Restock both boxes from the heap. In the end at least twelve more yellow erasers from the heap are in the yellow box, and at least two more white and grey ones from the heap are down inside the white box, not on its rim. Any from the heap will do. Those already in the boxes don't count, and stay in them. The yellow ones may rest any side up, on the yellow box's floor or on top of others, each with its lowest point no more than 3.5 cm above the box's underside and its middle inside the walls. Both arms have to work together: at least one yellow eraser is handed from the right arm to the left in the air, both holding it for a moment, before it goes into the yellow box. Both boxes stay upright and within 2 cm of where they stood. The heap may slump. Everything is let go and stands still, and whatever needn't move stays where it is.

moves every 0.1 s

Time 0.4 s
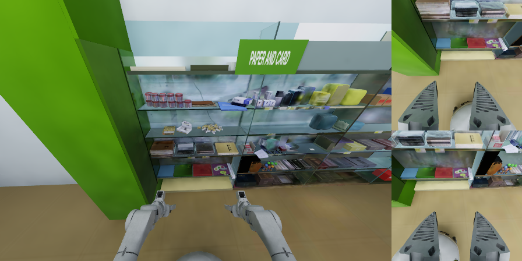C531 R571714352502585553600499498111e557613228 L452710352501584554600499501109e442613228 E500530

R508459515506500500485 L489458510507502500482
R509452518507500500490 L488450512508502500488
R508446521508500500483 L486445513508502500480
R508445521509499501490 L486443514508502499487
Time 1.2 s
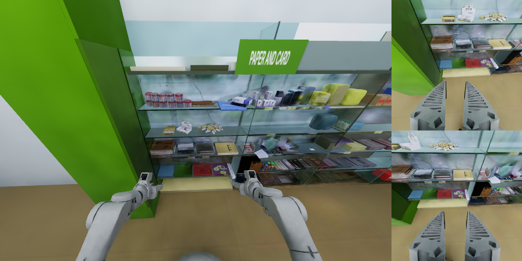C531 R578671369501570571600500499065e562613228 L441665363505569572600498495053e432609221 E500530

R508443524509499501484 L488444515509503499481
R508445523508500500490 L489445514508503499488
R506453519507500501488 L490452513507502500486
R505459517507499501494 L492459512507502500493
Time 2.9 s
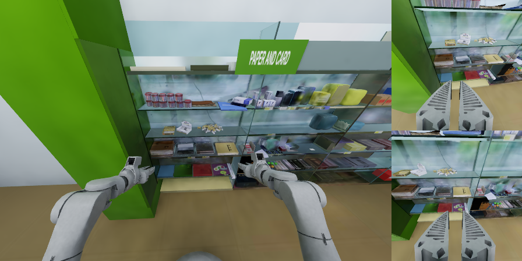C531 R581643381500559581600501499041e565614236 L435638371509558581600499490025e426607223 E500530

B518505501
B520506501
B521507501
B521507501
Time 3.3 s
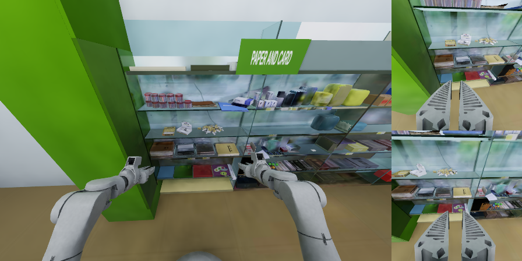C531 R573643379500559581600501500041e557614235 L427637368508558581600499491025e418607221 E500530

B521508501
B521508501
B521508501
B521508501
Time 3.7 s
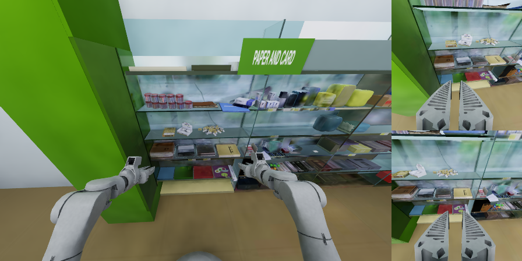C530 R576639382500559581600501499041e560610237 L430633371509558581600499490025e421603224 E500530

B521507501
B521507501
B521507501
B521508501
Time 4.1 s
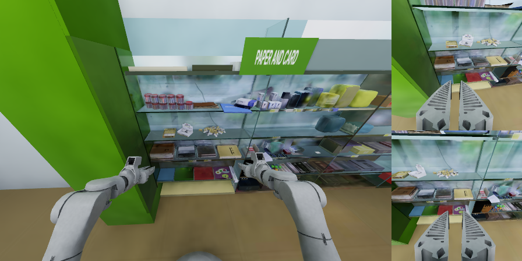C530 R575639378499559581600501501041e560610233 L429634366508558581600499492025e421603218 E500530

B521508501
B521508501
B521508501
B521507501
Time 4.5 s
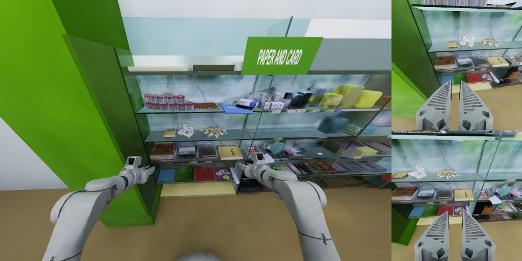C530 R578640377500559581600501499041e561612232 L431635367509558581599499490025e421605220 E500530

B521507501
B522507501
B522508502
B522508502
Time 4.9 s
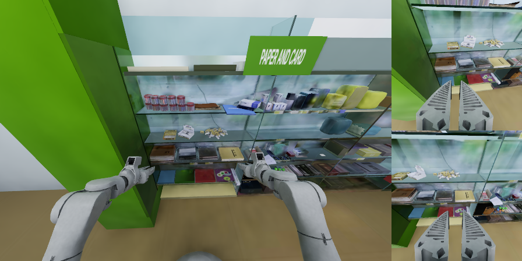C530 R578642380500559581600501499041e562614235 L432637369508558581600499490025e423607222 E500530

B521508501
B521508501
B521507501
B521507501
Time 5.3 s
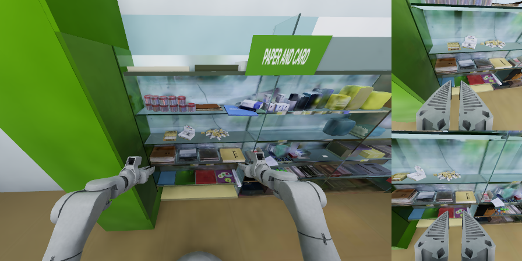C530 R576639383500559581600501499041e560610238 L430633372509558581600499490025e421603225 E500530

B521507501
B521508501
B521508502
B521508502
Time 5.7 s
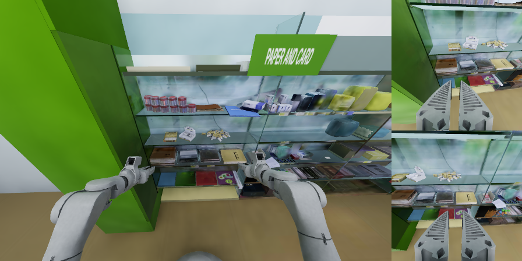C530 R580641382500559581600501499041e563612237 L433636371509558581600499490025e424605224 E500530

B521508501
B521507501
B521507501
B521507501
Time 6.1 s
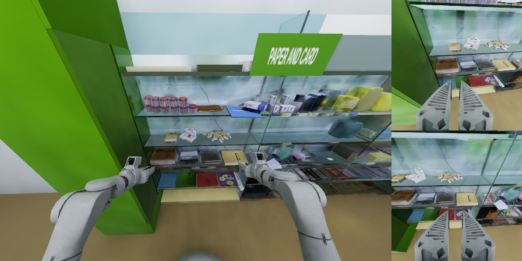C530 R577640381499559581600501500041e561612237 L431635370508558581600499491025e422605223 E500530

B521508501
B521508502
B521508502
B522508501
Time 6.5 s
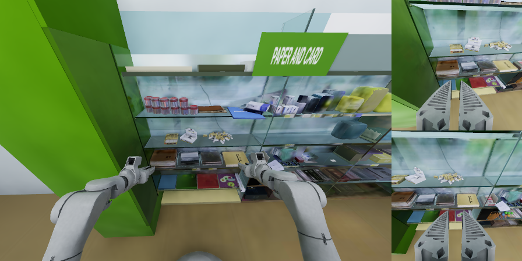C530 R577639381500559581600501499041e560611237 L431634372509558581599499490025e421604224 E500530

B522507501
B522507501
B521507501
B521508501
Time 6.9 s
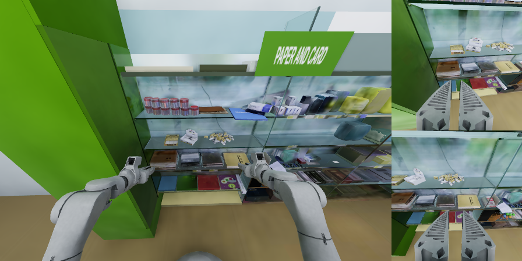C530 R576639381501559581600501498041e558611237 L429634372509558581599499489025e419604225 E500530

B521508501
B521508501
B521508501
B521507502
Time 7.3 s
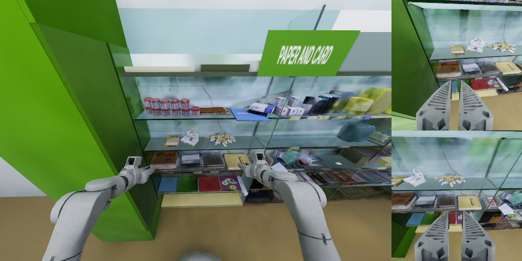C530 R574637383500559581600501499041e557609239 L427632373508558581600499490025e418601226 E500530

B521507502
B521507501
B521507501
B521508501
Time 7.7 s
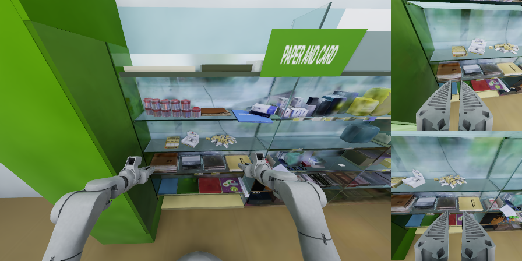C530 R576639382500559581600501499041e559610237 L429634372509558581600499490025e420603224 E500530

B521508501
B521508501
B522508501
B522508502
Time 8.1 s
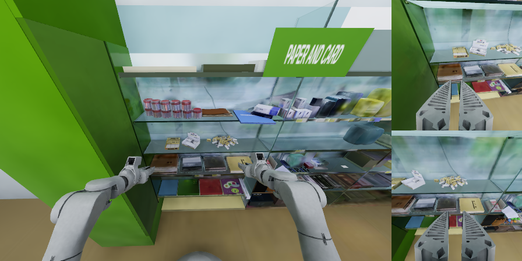C530 R579641379501559581600501499041e561612234 L432635369509558581599499490025e422605222 E500530

B522507502
B521507502
B521507501
B521507501
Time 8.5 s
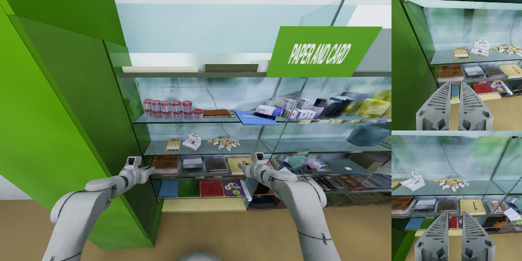C530 R581639382500559581600501500041e565611238 L434634372508558581600499491025e425604224 E500530

B521508501
B521508501
B521508501
B521508501
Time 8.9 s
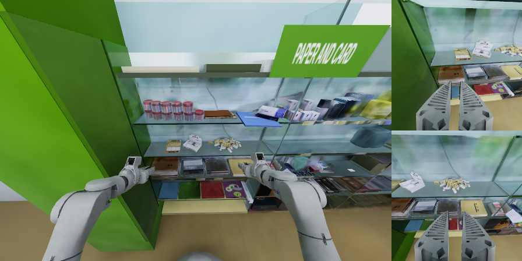C530 R578640380500559581600501499041e562611235 L431635369509558581600499490025e422604222 E500530

B521507501
B521507501
B521507501
B521508502
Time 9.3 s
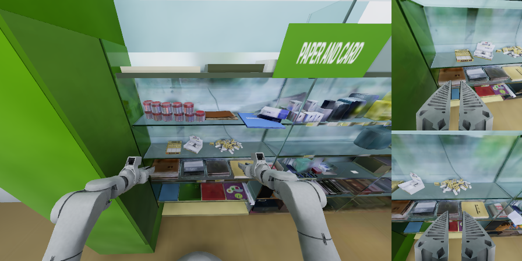C530 R573640381500559581600501500041e557612236 L426635370508558581600499491025e418605222 E500530

B521508502
B522508501
B522508501
B522507501
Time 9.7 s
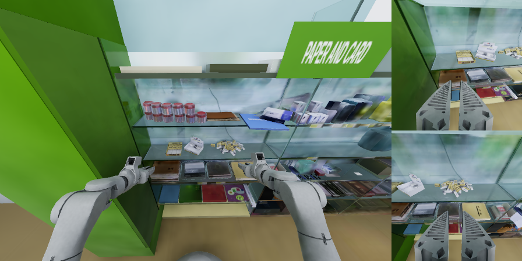C530 R573636384500559581600501499041e556608239 L426631374509558581600499490025e417600226 E500530

B521507501
B521507501
B521507502
B521508502
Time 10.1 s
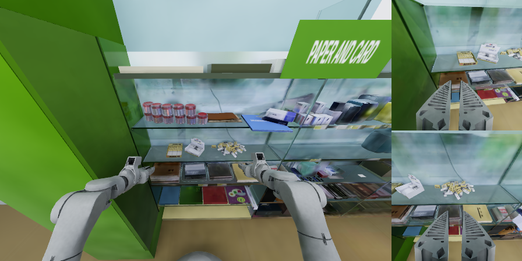C530 R577640383499559581600501500041e562612238 L431635372508558581600499491025e423605224 E500530

B521508501
B521508501
B521508501
B521507501
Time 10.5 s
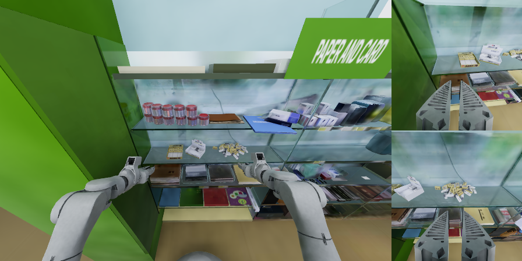C530 R578639381500559581600501499041e561611236 L431634371509558581599499490025e421604224 E500530

B521507501
B521507501
B521508501
B522508502
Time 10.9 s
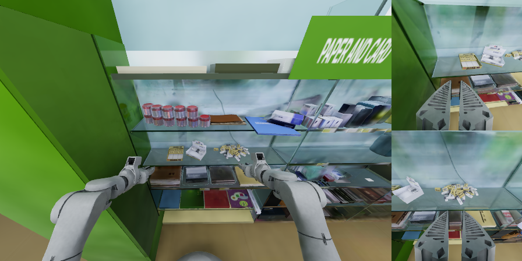C530 R574641381501559581600501498041e555613237 L427636373510558581599499489025e416606226 E500530

B522508502
B522508501
B521507501
B521507501
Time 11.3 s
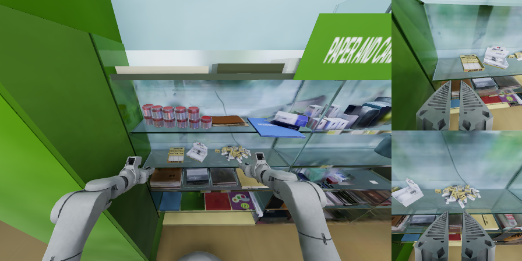C530 R577642380500559581600501499041e561614236 L431637370509558581600499490025e422607223 E500530

B521507501
B521507501
B521508501
B521508501
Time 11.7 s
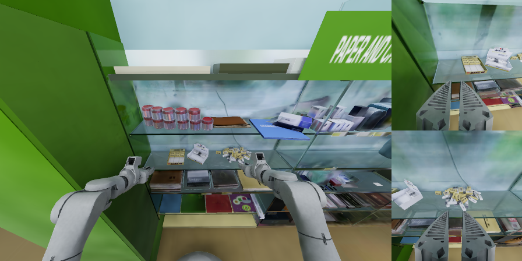C530 R577640379500559581600501499041e560612234 L430635368509558581600499490025e421604221 E500530

B521508501
B521508502
B521507501
B521507501
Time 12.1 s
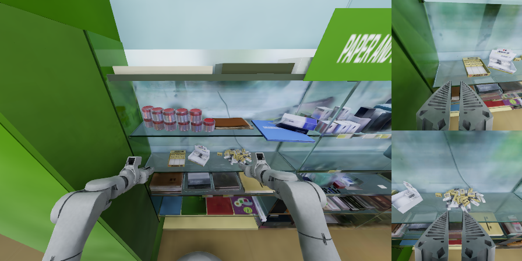C530 R576640379501559581600501498041e558612235 L430635371510558581599499489025e419605223 E500530

B517506501
B512505501
B507504501
B504503501
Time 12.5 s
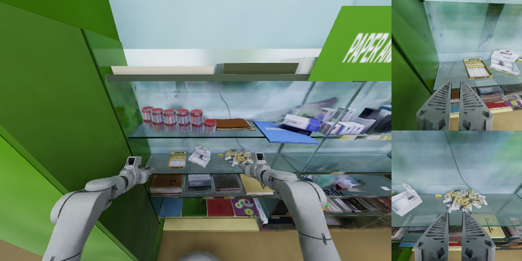C529 R576636384499559581600501500041e560608240 L430631373508558581600499491025e421601226 E500530

hold
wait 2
R505501506501501499500
R510502512
R518504523502503497500
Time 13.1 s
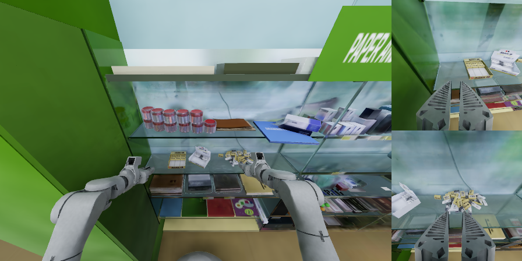C529 R578637387501559581600500499041e561608242 L430631373508558581600499491025e421601226 E500530

R524503531502505496500
R529504538503506495508
R530504544503506494508
R528504541503505494509
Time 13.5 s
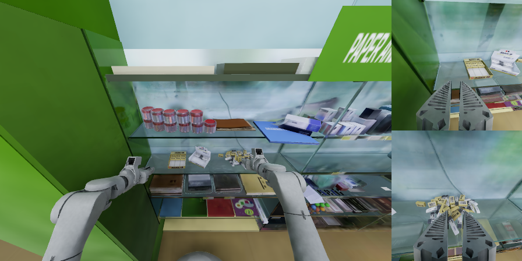C529 R589640399511556582599495491046e561608251 L430631373508558581600499491025e421601226 E500530

R524502538503505495505
R518501528502504496500
R512500522501502497500
R506499512
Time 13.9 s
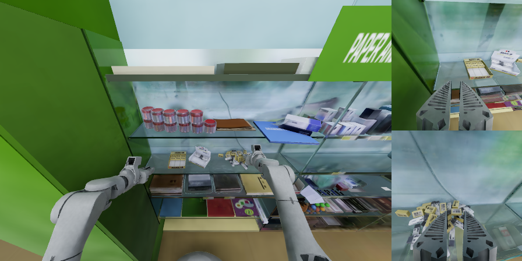C529 R597641411518554582598490485050e561606260 L430631373508558581600499491025e421601226 E500530

R502499505
hold
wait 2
R500501502497501499500
R500502502494501500500
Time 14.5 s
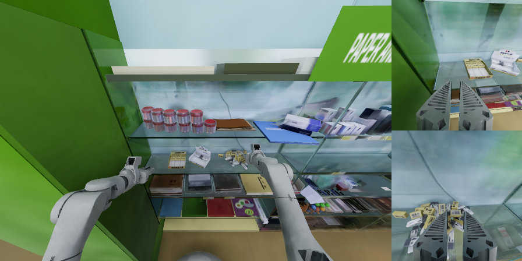C529 R598641412519554582598489485050e561606262 L430631373508558581600499491025e421601226 E500530

R501505505493501501500
R502508507493501501500
R502509510495501501500
R502508511
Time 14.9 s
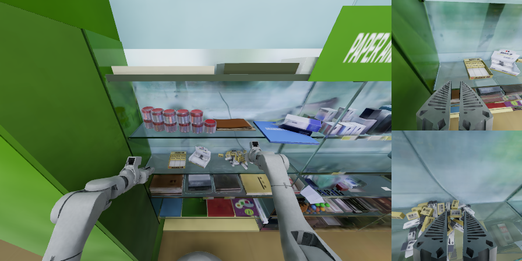C529 R598644415519562576598489484050e561603271 L430631373508558581600499491025e421601226 E500530

R502507509
R502505508
R502502505501499500479
R501500503501499500479
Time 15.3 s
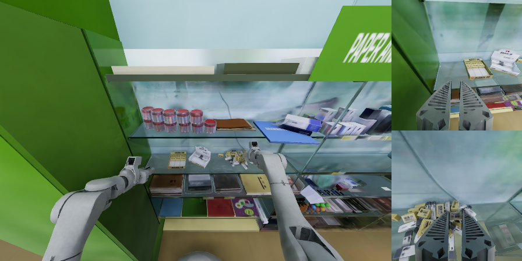C529 R599646418519562576598489484038e561603273 L430631373508558581600499491025e421601226 E500530

R500500501500500500490
R499501499500500500494
R499501499500500500494
R499501499500500500494
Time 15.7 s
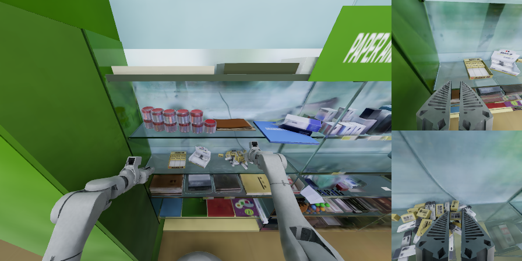C529 R599646417519562576598489484036e561603272 L430631373508558581600499491025e421601226 E500530

R499500500500500500504
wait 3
R499495499503500499500
R499490497506500499500
R499487495507500498500
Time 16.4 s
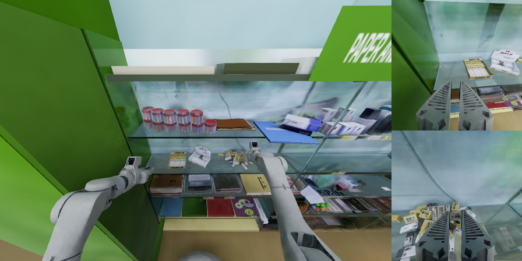C529 R598644417519558579598489484036e561604270 L430631373508558581600499491025e421601226 E500530

R500486494508500497500
R501485494509500497500
R499486493509500498500
R490487491508500498500
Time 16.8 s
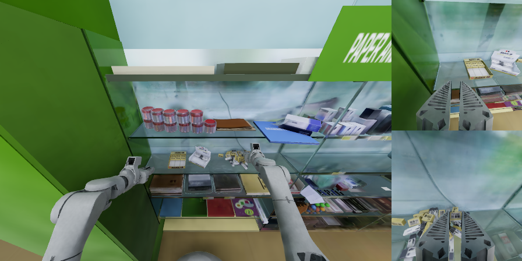C529 R598637416521548586598488483036e560606261 L430631373508558581600499491025e421601226 E500530

R481488488508499499500
R464494485504497501500
R455500483501496502500
R449503483499496503500
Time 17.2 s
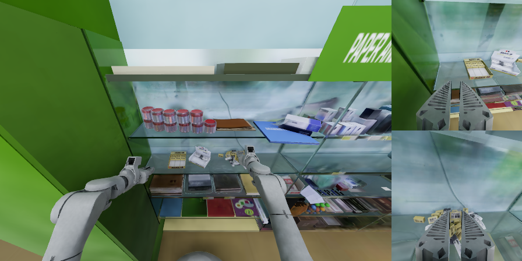C529 R582633410516541590599491487036e554607249 L430631373508558581600499491025e421601226 E500530

R450505482498496503500
R449504482498496504500
R450504482498497503500
R450504482498497503500
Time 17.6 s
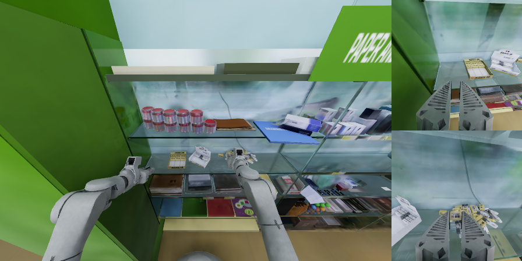C529 R563634404510543590599494492036e548606243 L430631373508558581600499491025e421601226 E500530

R451504482498496503500
R457504484498496503500
R463504486498497502500
R473503490
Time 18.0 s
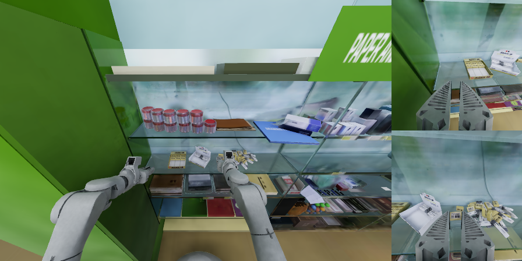C529 R543634398503545589600499498036e543604237 L430631373508558581600499491025e421601226 E500530

R480503492499499501500
R491503496e504501498
R498502498e506502500
hold
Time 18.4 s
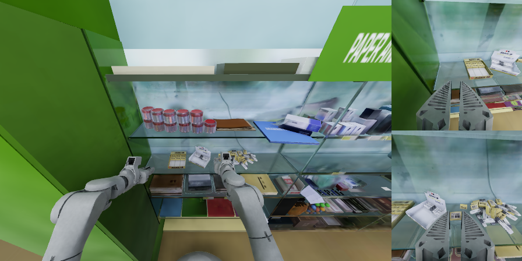C529 R539635396502546589600499498036e542604236 L430631373508558581600499491025e421601226 E500530

hold
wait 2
R492500502499498500500
R484500503498497500500
R472501504498495501500
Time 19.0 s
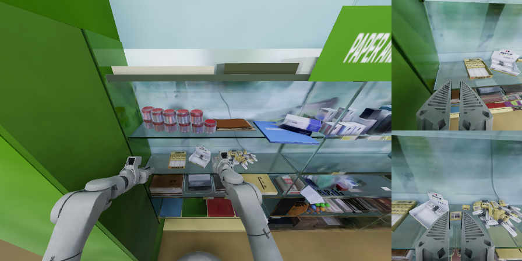C529 R535635397500547588600499501036e542604238 L430631373508558581600499491025e421601226 E500530

R464502505497493501500
R452502507496491500500
R444501509496490500500
R440500511497489500500e497499527
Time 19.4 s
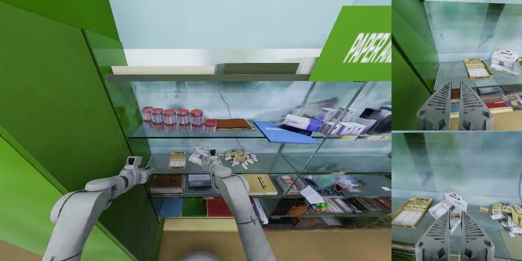C529 R517635399490551586599500512036e540604243 L430631373508558581600499491025e421601226 E500530

R439500511498489500500e498498528
R440500510499488500500
R439500508499488500500
R440498503502488501500
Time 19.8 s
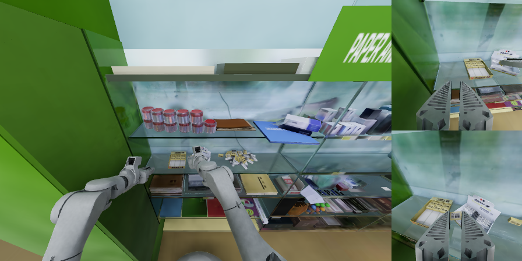C529 R492636402476552582596500528036e539603253 L430631373508558581600499491025e421601226 E500530

R440495498504488503500
R457504504498492500500
R473512512490496496500
R484509514490498496500
